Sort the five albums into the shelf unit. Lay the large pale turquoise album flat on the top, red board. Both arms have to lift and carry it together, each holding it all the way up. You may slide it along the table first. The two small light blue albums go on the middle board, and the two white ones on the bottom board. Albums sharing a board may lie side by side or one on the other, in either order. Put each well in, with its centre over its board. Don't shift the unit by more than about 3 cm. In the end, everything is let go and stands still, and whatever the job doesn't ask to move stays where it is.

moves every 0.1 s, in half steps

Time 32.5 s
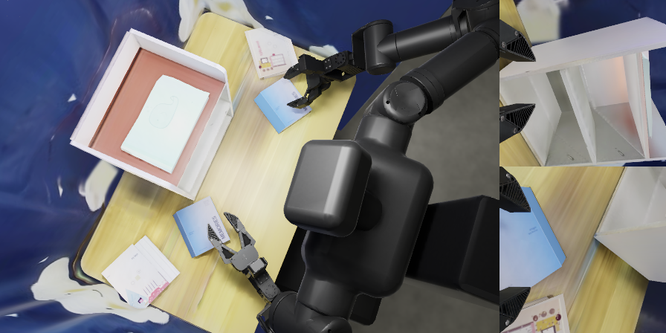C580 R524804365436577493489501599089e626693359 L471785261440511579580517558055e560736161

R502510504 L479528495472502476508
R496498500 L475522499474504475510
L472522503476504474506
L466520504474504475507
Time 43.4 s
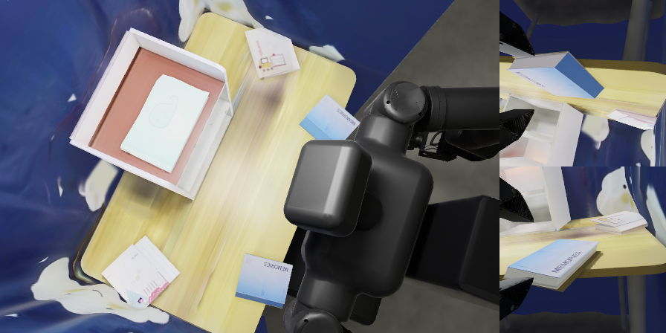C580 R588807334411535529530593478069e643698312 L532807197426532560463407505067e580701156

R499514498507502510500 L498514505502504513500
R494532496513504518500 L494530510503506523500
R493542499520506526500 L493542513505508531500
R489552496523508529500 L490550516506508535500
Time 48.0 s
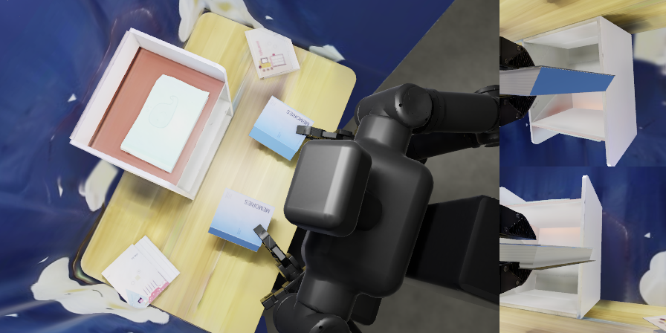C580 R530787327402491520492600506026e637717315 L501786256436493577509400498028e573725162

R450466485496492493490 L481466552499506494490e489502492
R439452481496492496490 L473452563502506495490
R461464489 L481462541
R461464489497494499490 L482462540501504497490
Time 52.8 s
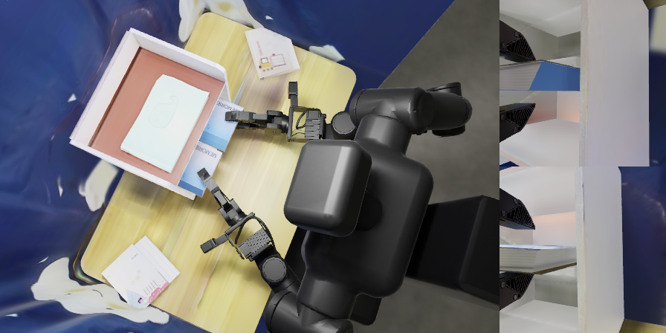C580 R478775332400503509503600499051e621738325 L462774294439503580497400501053e551751177

L502504499
R500504500 L502506499
R500506500 L500508500
R526506489 L524506490e503488479
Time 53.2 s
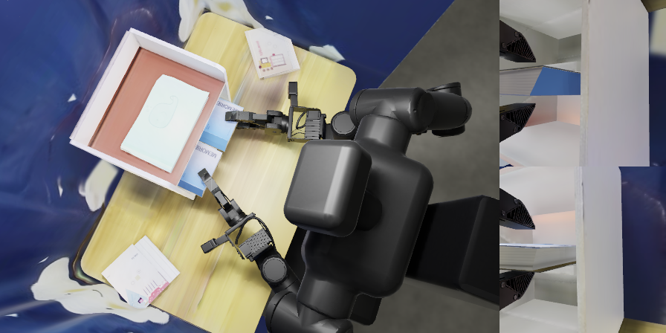C580 R478776332400503509503600499052e622737325 L463776293439503579497400501053e552751176

R549504477 L548502480e517476467
R564510472 L564502476
R566510471 L563502475
R533532468e512492467 L542526499
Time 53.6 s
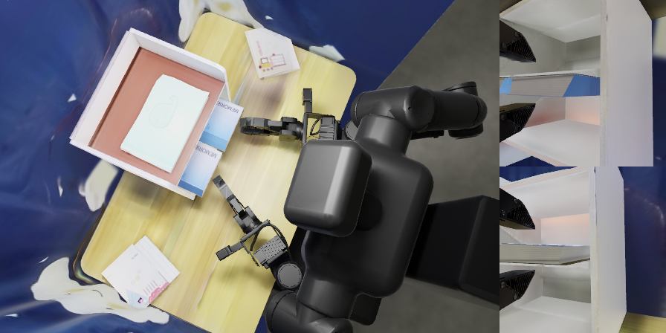C580 R489777326400503508503600499052e627732322 L473777289439503579497400501053e556746171

R500554464e486526460 L522552525
R486548473 L508548529
R469522496 L480522526
R452506515 L454502523
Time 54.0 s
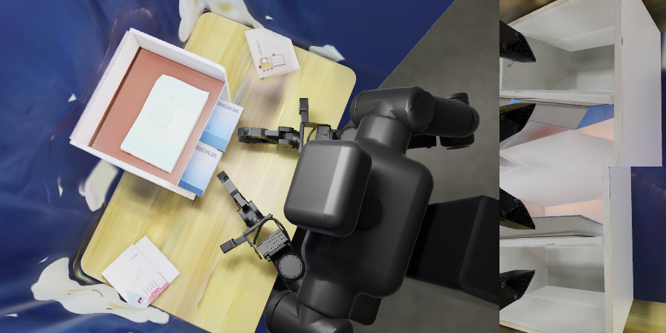C580 R485785323400504508504600498052e624737317 L473785294440504580496400502053e555749176

R443496524 L440494524e449528515
R443496524 L440496524e446526514
R441496525 L444496526
R442496527 L444496526
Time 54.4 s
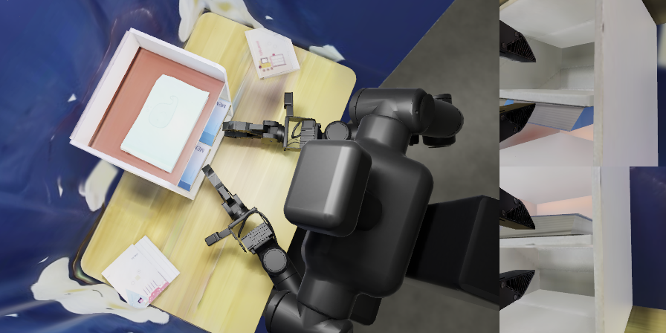C580 R474785327400504508504600498052e617743319 L462785299440504580496400502053e547754179

R485494510 L483494506
R523494493 L519494488
R541502484 L538498483e512484471
R536504486 L534496487e507486474
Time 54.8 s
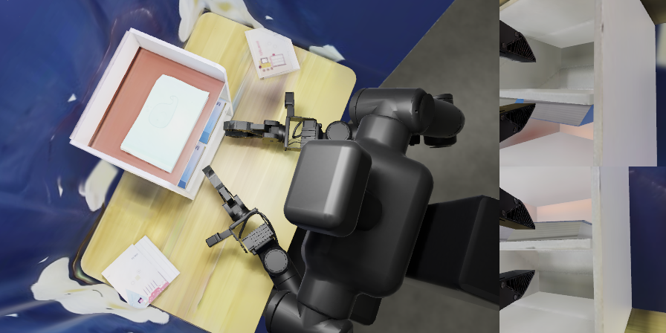C580 R477784327400503509503600498052e618742319 L465784297439504579497400502053e547753178

R529502490 L527494491
R521502492 L520496495
R522490495 L519486488
R528480497 L519474484
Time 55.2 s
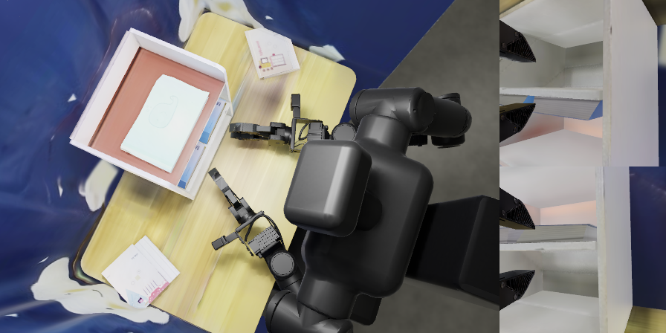C580 R481782325400503508503600498052e622739318 L469783295439503580497400501053e548752175

R521486501 L512482487
R510498502 L504494496
hold
L497496499
L497496499
L497496499
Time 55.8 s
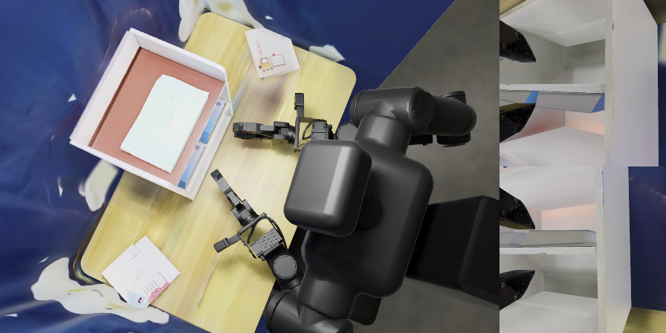C580 R483781325400504508503600498052e624737319 L470781294440503580497400501053e549750173

hold
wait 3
R500500504506500499500 L498502496496500504500
R502502508512502496500 L499502494491500509500
R505506515523502493500 L497506486484498517500
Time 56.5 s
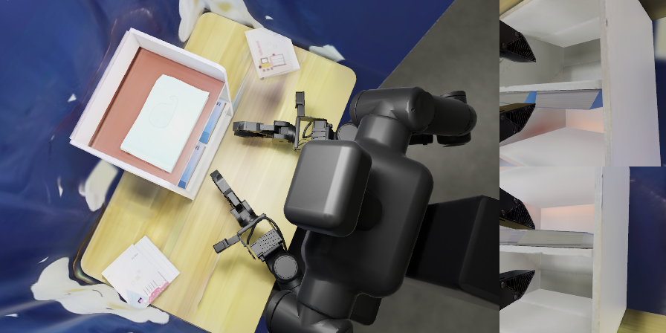C580 R483782327401505509505600505052e624737319 L470781293439503579502400506053e549750173

R508506521531502491500 L497508481480498526500
R508508525535502489500 L497512481478498527500
R508508525535502489500 L499514480476496528500
R508508525535502489505 L498514479476496528500
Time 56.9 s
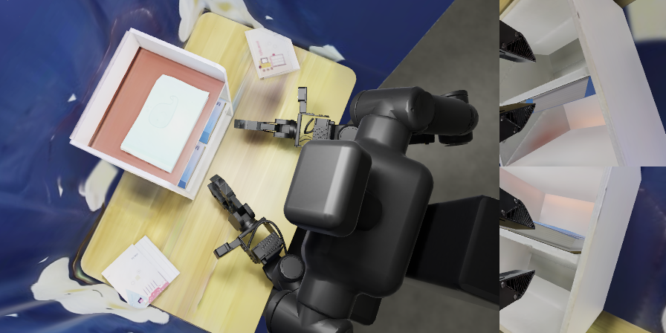C580 R485783332401509513513595530052e624736319 L468782289436503577523405523053e550749172

R509510527535502489505 L499516480475496526500
R509512527535504489505 L496516479475496526500
R509512527537504488500 L496514479476498528500
R509512527535502489500 L498516479476498528500
